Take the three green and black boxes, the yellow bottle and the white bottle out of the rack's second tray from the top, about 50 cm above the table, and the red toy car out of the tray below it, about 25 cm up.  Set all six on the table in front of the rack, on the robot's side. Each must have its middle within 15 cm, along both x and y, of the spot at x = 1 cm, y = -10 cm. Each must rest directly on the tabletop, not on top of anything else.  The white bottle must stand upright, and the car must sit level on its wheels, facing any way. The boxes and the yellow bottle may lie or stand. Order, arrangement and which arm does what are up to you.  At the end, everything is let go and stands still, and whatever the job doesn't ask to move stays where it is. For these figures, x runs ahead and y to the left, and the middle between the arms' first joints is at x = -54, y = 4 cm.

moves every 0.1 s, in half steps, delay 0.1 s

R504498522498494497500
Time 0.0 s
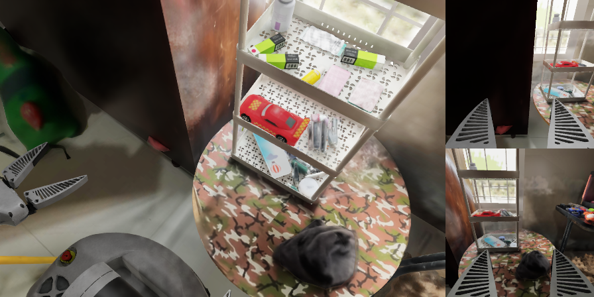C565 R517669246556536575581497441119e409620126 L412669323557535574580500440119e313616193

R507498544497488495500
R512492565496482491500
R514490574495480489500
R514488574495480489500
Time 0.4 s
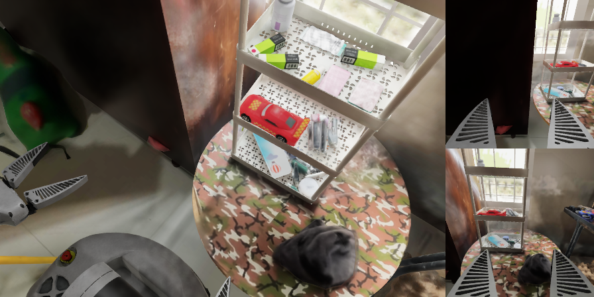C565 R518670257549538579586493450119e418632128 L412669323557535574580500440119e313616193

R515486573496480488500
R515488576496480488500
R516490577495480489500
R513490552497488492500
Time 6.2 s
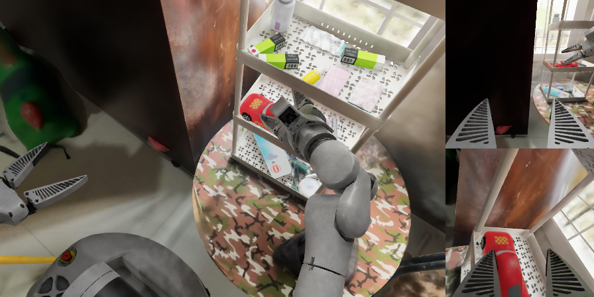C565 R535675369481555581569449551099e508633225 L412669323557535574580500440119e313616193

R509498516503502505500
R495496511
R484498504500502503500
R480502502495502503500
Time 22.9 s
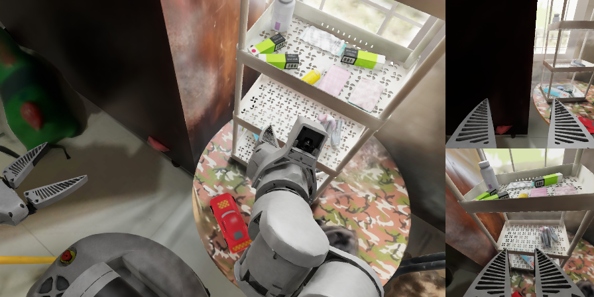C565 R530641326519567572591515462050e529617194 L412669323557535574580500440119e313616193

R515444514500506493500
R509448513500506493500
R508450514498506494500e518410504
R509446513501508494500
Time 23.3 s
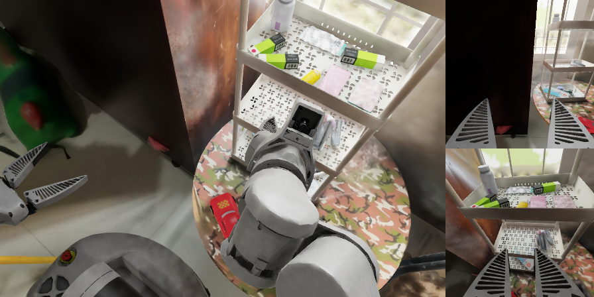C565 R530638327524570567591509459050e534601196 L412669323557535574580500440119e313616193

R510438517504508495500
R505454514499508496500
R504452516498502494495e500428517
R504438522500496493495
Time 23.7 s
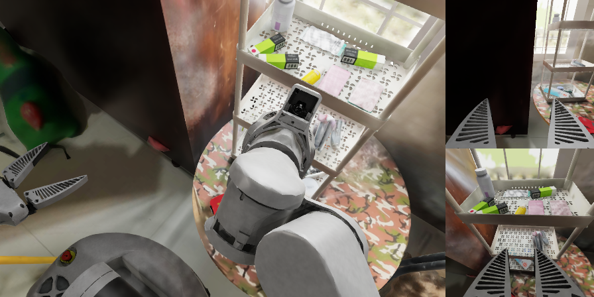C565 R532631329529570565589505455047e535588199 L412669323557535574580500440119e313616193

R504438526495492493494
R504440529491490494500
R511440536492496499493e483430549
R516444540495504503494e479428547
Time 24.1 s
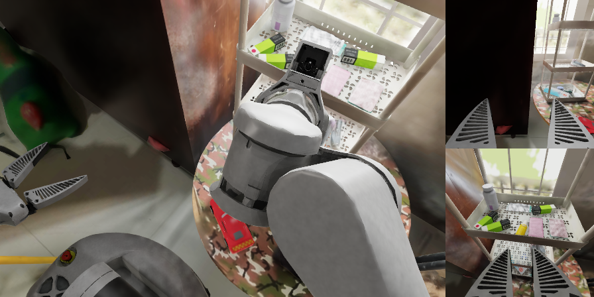C565 R534621334529573562591499459038e533578206 L412669323557535574580500440119e313616193

R520444542501508504492
R516470536499506506495
R511494526497504507500
R502498516e489468508
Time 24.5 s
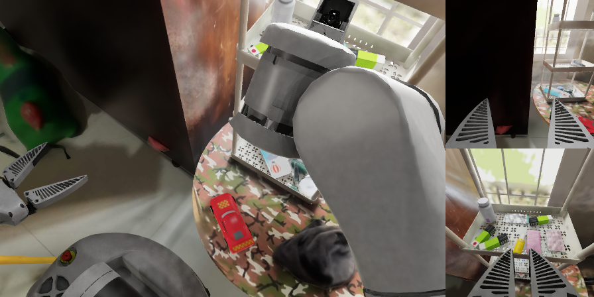C565 R539614341530574560589501454030e530569213 L412669323557535574580500440119e313616193

R500504510500502503500e490464500
R502486516502504503500
R502494516
R501506512
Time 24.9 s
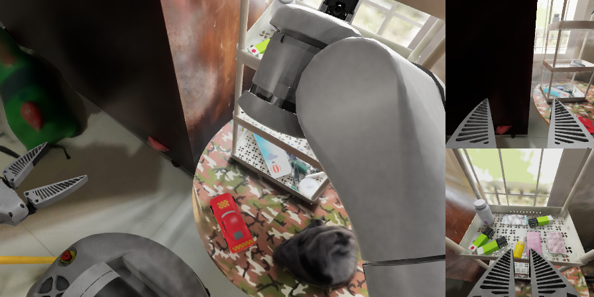C565 R540614344530575559588502453030e528565215 L412669323557535574580500440119e313616193

R500510507500502503500e493476500
R502512506e490472500
R500486514
R499492513502502503500
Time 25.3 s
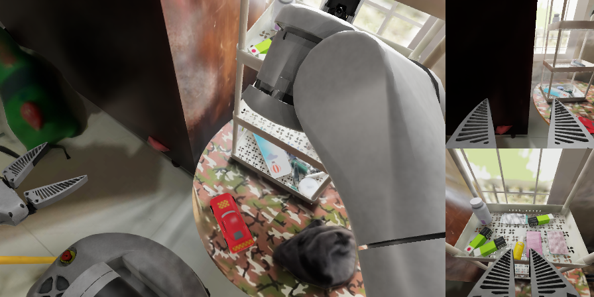C565 R541616345530575558588502452030e527563215 L412669323557535574580500440119e313616193

R499502506
R497504502e497490502
R496504501e496490501
R495492503
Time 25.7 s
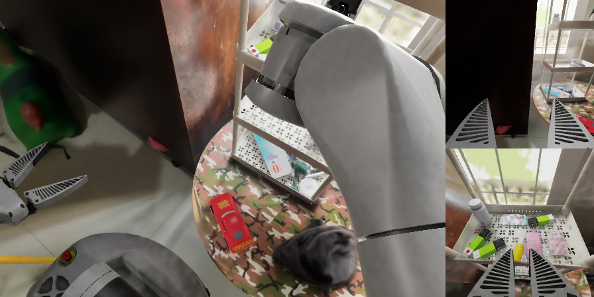C565 R542617345530576558587503451030e526562216 L412669323557535574580500440119e313616193

R495496503
R495498503
R497498502
hold
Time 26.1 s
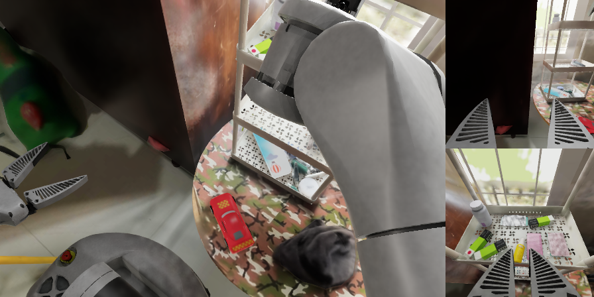C565 R541617345530576558587503451030e526561216 L412669323557535574580500440119e313616193

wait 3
R497500507
R497500512500502497500
R499508516500504497500
R505518514500504497500
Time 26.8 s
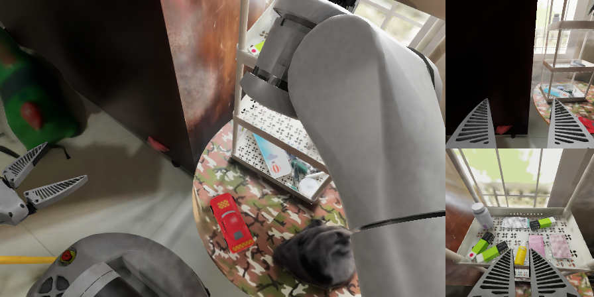C565 R541616348531575559587504450030e525561217 L412669323557535574580500440119e313616193

R508524511500504497500e495492503
R513526511502504496500e496490501
R503510515
R504512512
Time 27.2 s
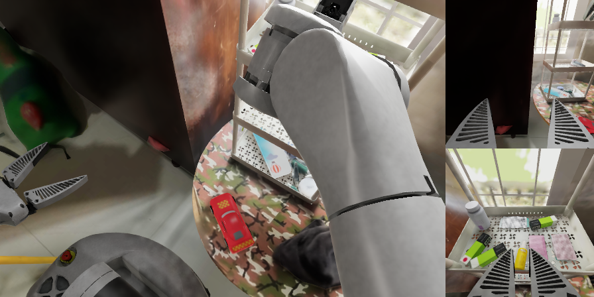C565 R542621350533574559585504448030e525561218 L412669323557535574580500440119e313616193

R510516507
R512520506500502497500
R512518506
R511520505e495494506
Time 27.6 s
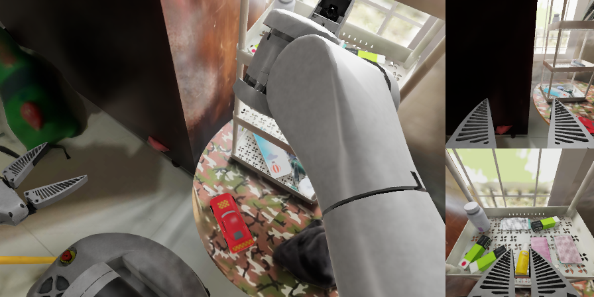C565 R543623352533573559585504448030e525561219 L412669323557535574580500440119e313616193

R511518505e493490505
R505504507
R496502508
R490504507
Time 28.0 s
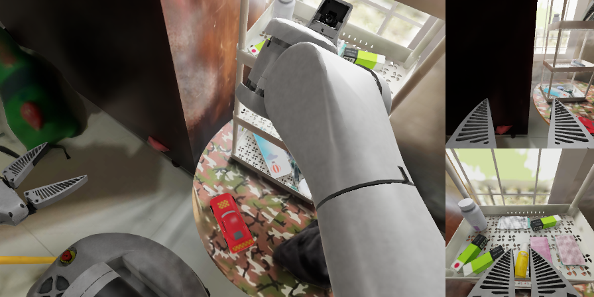C565 R544625353534573559585503448030e524561220 L412669323557535574580500440119e313616193

R487506507
R487510507
R492512503
R496514501
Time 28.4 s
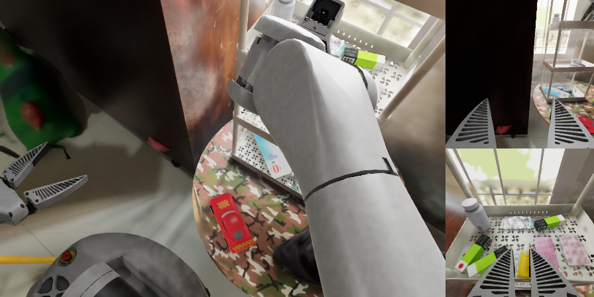C565 R541626355534573559585503448030e523561221 L412669323557535574580500440119e313616193

R499510498499500498495
R502506499499500498495e497492502
R503504498499500498492
R500498500500500500492
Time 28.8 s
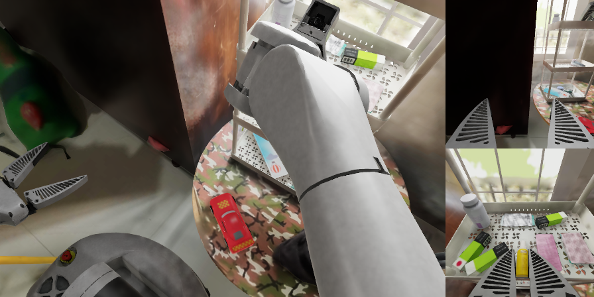C565 R541628355534573559585502448020e523561222 L412669323557535574580500440119e313616193

R500498500500500500492
R502500499500500500492
R502500499500500500495
R502500499500500500493
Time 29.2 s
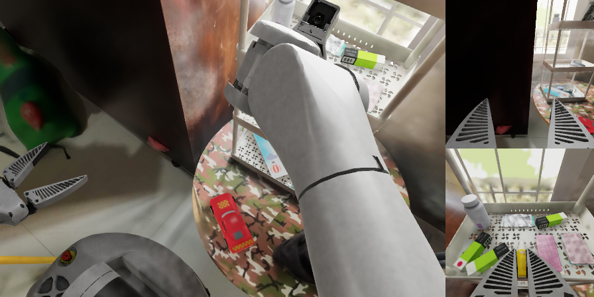C565 R541628355534573559585503448017e523560222 L412669323557535574580500440119e313616193

R502500499499500498506
hold
R500492500
R502482499
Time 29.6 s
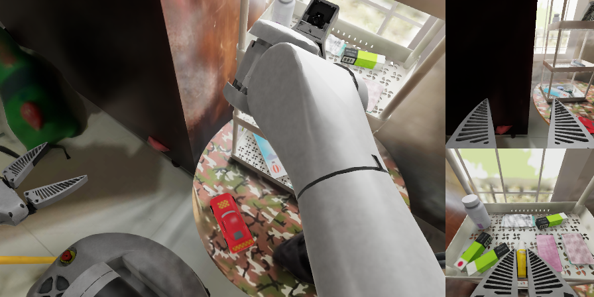C565 R541627355534573559585502448017e523560222 L412669323557535574580500440119e313616193

R500476500
R500474500
R500474503502498499500
R500474503
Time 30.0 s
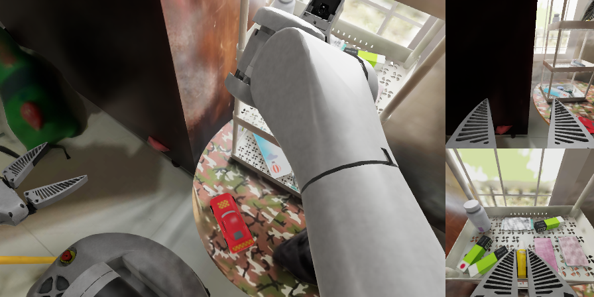C565 R542623354534573559585502448017e522558221 L412669323557535574580500440119e313616193

R498472501504498499500
R500472500506498498500
R498472497506498498500
R494468492507498495500
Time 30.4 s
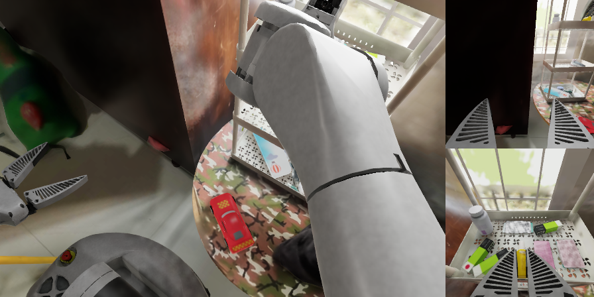C565 R541618354534571562586503449017e523557219 L412669323557535574580500440119e313616193

R497478495
R497490500
R498496501
R498496501
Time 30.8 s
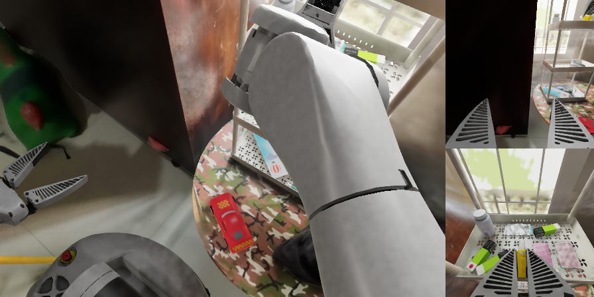C565 R541617353535570563586503449017e524556217 L412669323557535574580500440119e313616193

hold
hold
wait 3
R488490484500498500500
R472484468500494500500
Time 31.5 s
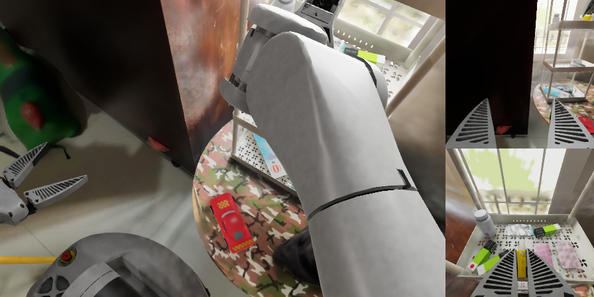C565 R540615352535569563586502450017e524555215 L412669323557535574580500440119e313616193

R456486453500492503500
R448496444498492504500
R460504458498494504500
R470506465500496500500
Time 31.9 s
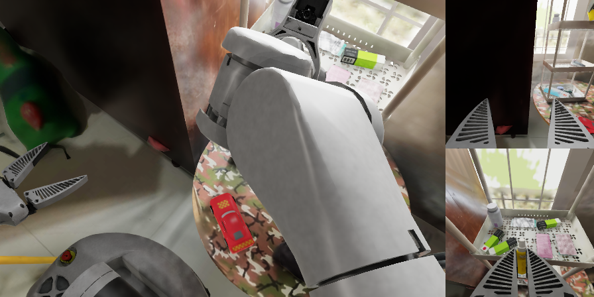C565 R532613344531570565589503455017e526554208 L412669323557535574580500440119e313616193

R465516461500494500500
R466528463500492503500
R475536469501494502500e507502468
R478554479500494500500e506508478
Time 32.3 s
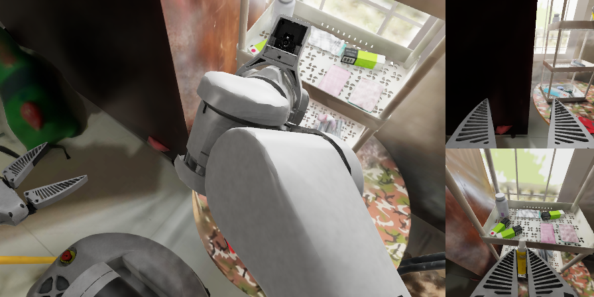C565 R525619336528570566591503459017e528555202 L412669323557535574580500440119e313616193

R475558489500492500500
R480560490500494503500
R484568492498496504500
R486574498498494501500
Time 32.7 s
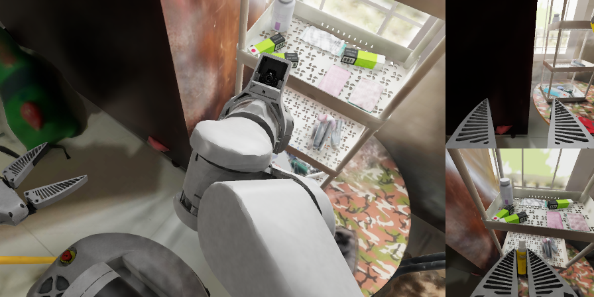C565 R521631335525570567593502464017e530559199 L412669323557535574580500440119e313616193

R486582498498494501500
R489560495
R492560499497496502500
R492570503498494501500
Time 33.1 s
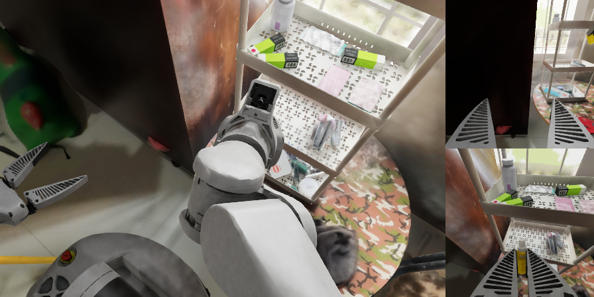C565 R519642335522570568594502467017e532564200 L412669323557535574580500440119e313616193

R490584503497494502500
R490560500
R491560501e507538510
R493570505498496501500e508548511
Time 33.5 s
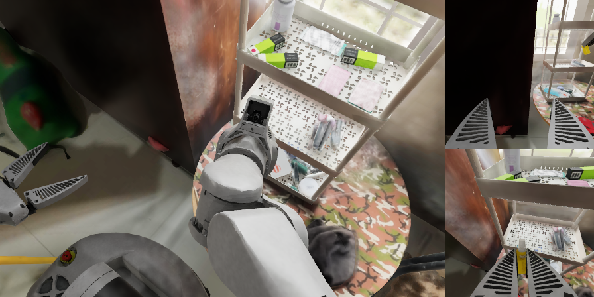C565 R518652336520570568595502470017e532569202 L412669323557535574580500440119e313616193

R491588501497494502500
R493562500
R493562500498498501500
R493570505498496501500
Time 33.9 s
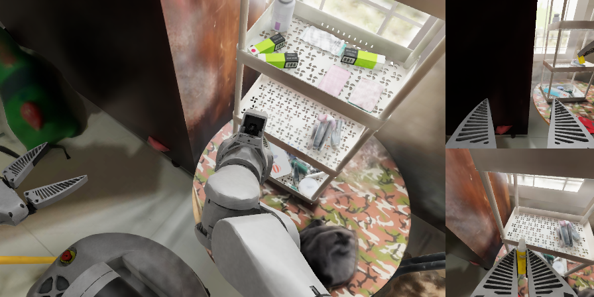C565 R517664338518570569596502472017e533576205 L412669323557535574580500440119e313616193

R490584503497494502500
R491560501e500540507
R492560499498496501500e500544507
R494574499
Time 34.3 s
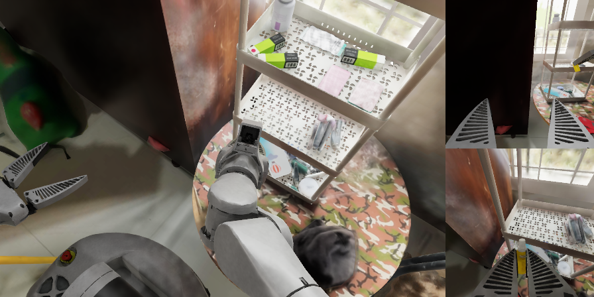C565 R515676339516571569597502476017e533583207 L412669323557535574580500440119e313616193

R491586501497496502500
R490562500
R493560500498496501500
R492570506498494501500
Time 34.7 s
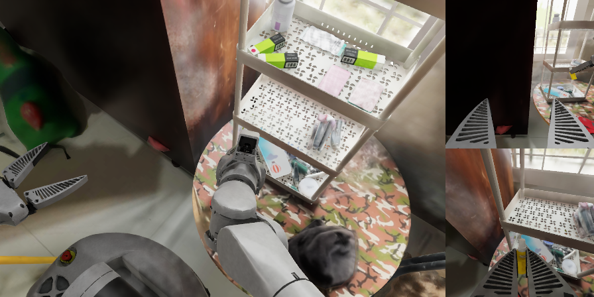C565 R515690340513571569598502479017e532591210 L412669323557535574580500440119e313616193

R490586503496494501500
R492562499e493546507
R490560500498496501500e492550503
R495576496
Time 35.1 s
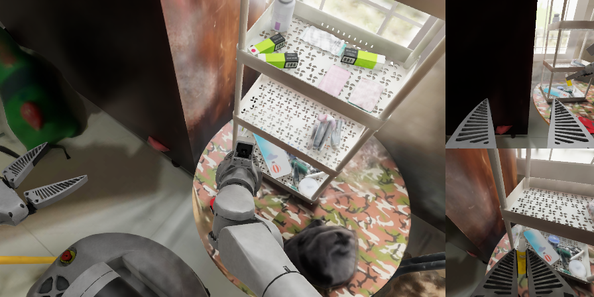C565 R514699342512571569598502482017e530597213 L412669323557535574580500440119e313616193

R490588497497496502500
R488560501
R490562500497496500500
R491570504497494500500
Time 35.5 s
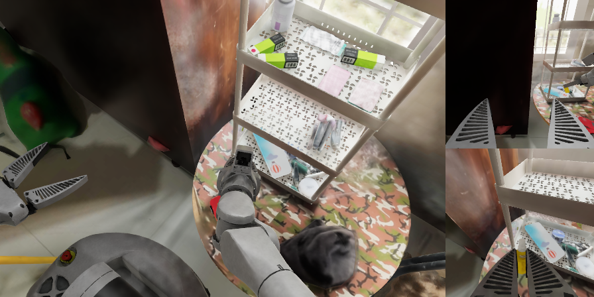C565 R513713343510572569599502484017e528607215 L412669323557535574580500440119e313616193

R488584501497494502500e477560509
R492560499e484548502
R490568490
R489574498497496500500
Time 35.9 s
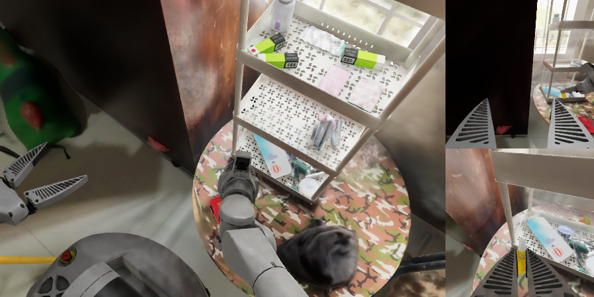C565 R513726344508573568599502486017e524615217 L412669323557535574580500440119e313616193

R487582502
R489558498498496501500
R489556495
R494556499
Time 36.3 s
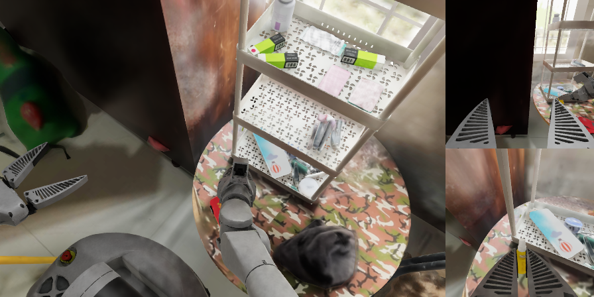C565 R512737345507573568599502488017e519622219 L412669323557535574580500440119e313616193

R490558497e471548501
R490548497e474542499
R491546491498498501500
R491536491
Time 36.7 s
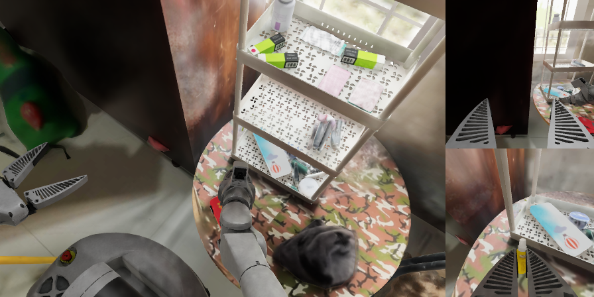C565 R512744345506573568599502489017e515628220 L412669323557535574580500440119e313616193

R493524497
R492522496
R493524493
R492526489
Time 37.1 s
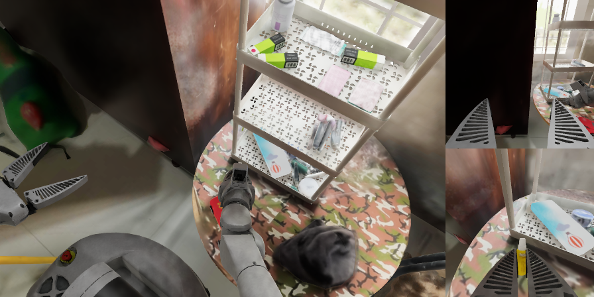C565 R512747346506572569599502489017e513631220 L412669323557535574580500440119e313616193

R493522490
R493520493
R494518495
R492514496
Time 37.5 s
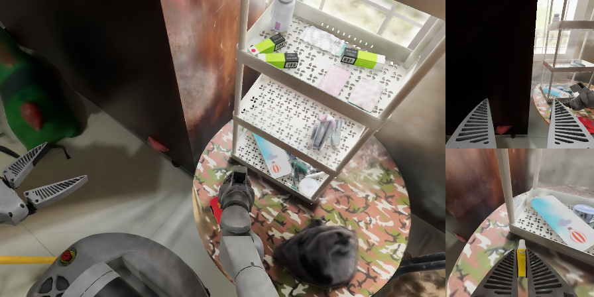C565 R512750345506573568599502489016e511632220 L412669323557535574580500440119e313616193

R493508497498498501521
R493504497498498501521
R495504496498500501512
R498504497
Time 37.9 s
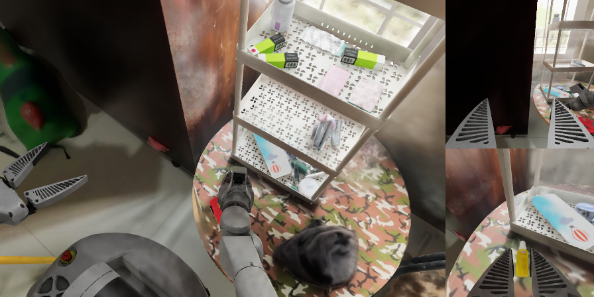C565 R511750345506573568599502489035e512632220 L412669323557535574580500440119e313616193

R498504497
R498504497
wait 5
R499480491
R498460484
R510426480
R513406476503500498500
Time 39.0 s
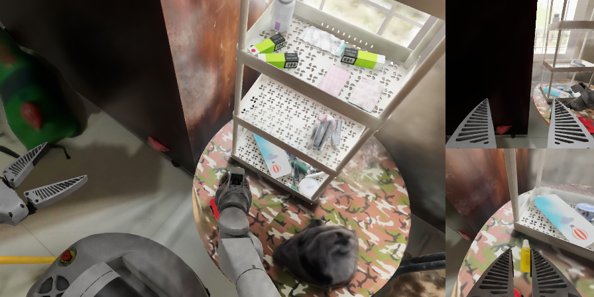C565 R509744342505574567599503490035e517627217 L412669323557535574580500440119e313616193

R519388482505502497505
R521380485505502497505e549444448
R520374490508500497509e542450445
R522380486506500498507
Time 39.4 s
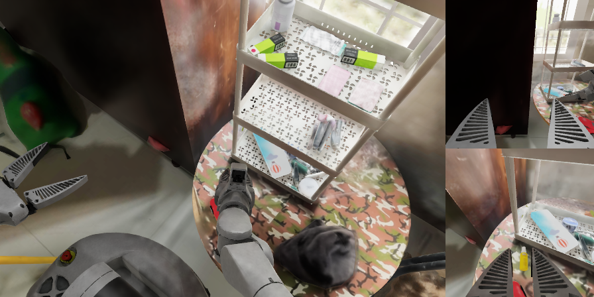C565 R510722338505572569599503489041e527615209 L412669323557535574580500440119e313616193

R523376494507502495509
R523370501508502497507
R519372499508502497509e519462454
R522372499508504497506e515470455
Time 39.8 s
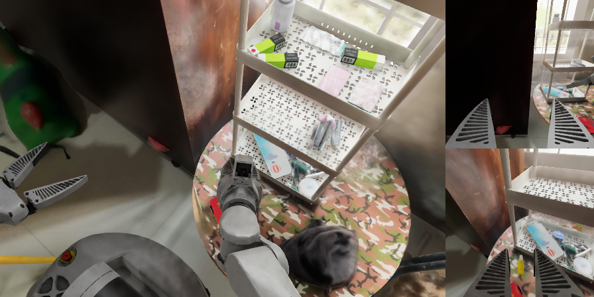C565 R512697337507569572599502489052e532605201 L412669323557535574580500440119e313616193

R520386490506502498508
R520382493506502498506
R520374498508502497508
R517372500507502495506
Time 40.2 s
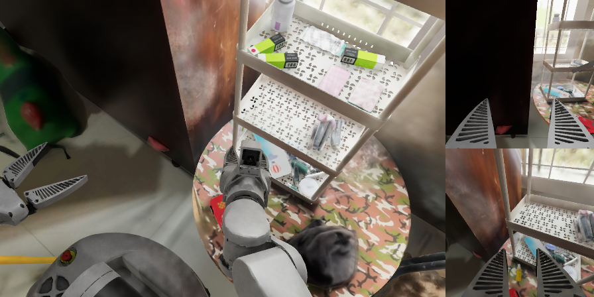C565 R514675335508566574599502488060e534598194 L412669323557535574580500440119e313616193

R518372502507502495508e505474479
R518372504508502497506e503480480
R518392494504504499508
R519388499506502498506
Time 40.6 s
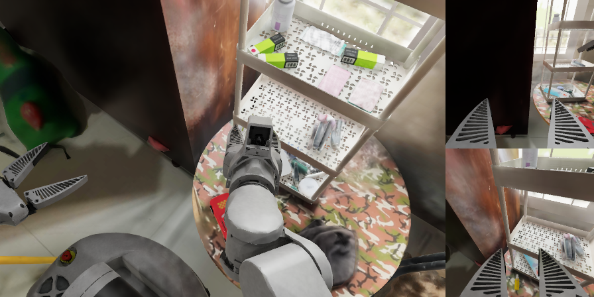C565 R517652335510564577599501487069e535591191 L412669323557535574580500440119e313616193

R521374509508502497508
R523376511508502497507
R530380521509502496509e500472514
R530390525508500497507e499478523
